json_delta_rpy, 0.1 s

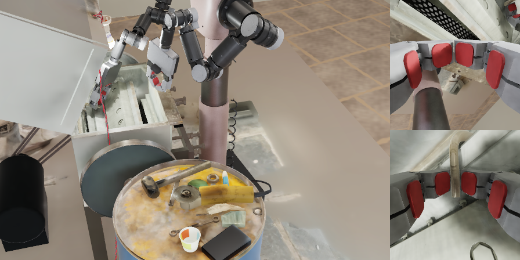R 576 -200 -39, 44 -3 -89, -67 -68 -31, 11. L 327 57 164, 5 -34 -94, 36 -87 34, 0. Base. Head -6 60. Camera 941 1857 1378, -32 -72 -61, -91 41 0

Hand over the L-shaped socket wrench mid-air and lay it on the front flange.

{"right": {"position": {"x": 0.0, "y": -0.3, "z": 0.9}, "grip": 0.10}}
